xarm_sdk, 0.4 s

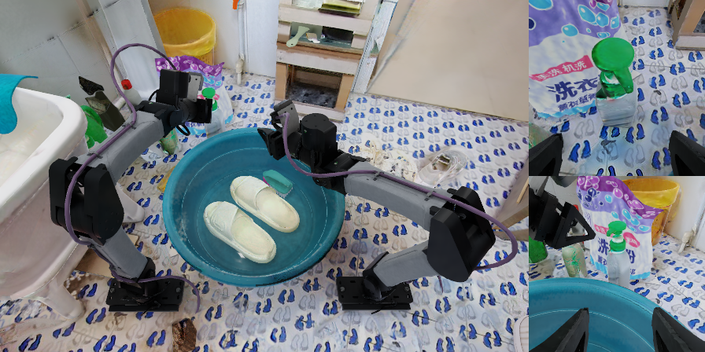R 350 -19 304, 75 63 -21, 64 -77 -1, 41. L 473 187 266, 80 -15 -59, -19 -98 0, 69. Camera -193 2 855, 57 -2 -82, -1 -100 1
right.set_servo_cartesian([349.9, -19.1, 303.5, -177.5, -77.8, 37.5])
right.set_gripper_position(391)
left.set_servo_cartesian([473.5, 186.9, 265.8, -179.7, -54.0, -11.1])
left.set_gripper_position(652)

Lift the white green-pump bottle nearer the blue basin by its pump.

right.set_servo_cartesian([350.3, -20.1, 309.0, -177.6, -78.8, 37.3])
right.set_gripper_position(401)
left.set_servo_cartesian([479.3, 186.1, 264.3, -179.7, -54.5, -11.4])
left.set_gripper_position(648)
